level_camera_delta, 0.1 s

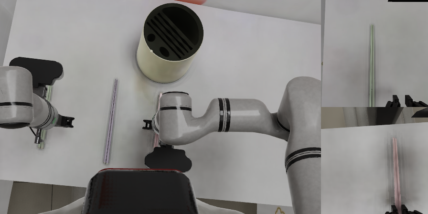R 75 871 66, -1 100 0, -99 -1 12, 11. L -179 814 73, 0 100 0, 100 0 -9, 17. Camera 905, 9 99 14, 100 -9 0

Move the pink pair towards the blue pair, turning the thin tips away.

R515488500500526500489 L500500500500500500499
